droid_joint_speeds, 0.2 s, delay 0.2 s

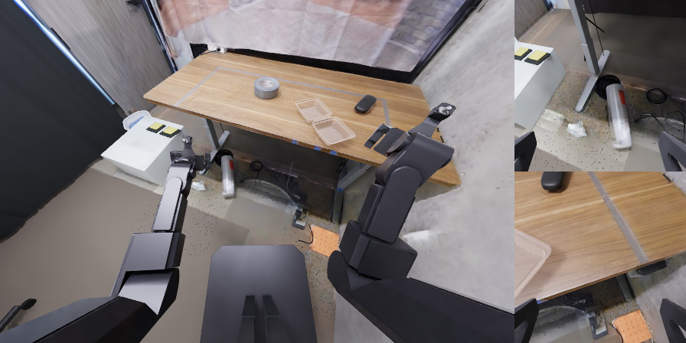R joints -11 3 -15 -121 18 -19 81, 501 -385 156, 61 -53 -59, -65 -76 0, 99. L joints 7 -9 1 85 0 0 -34, 615 285 -34, 85 10 -52, 3 -99 -15, 100. Torso joints 40. Base. Camera 223 26 471, 52 -2 -85, -1 -100 2

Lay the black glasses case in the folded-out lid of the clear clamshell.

[0.00, 0.00, 0.00, 0.00, 0.00, 0.00, 0.00, 0.01, 0.00, 0.00, 0.00, 0.00, 0.00, 0.00, 0.00, 0.01, 0.000, 0.048, -0.011, 0.06]
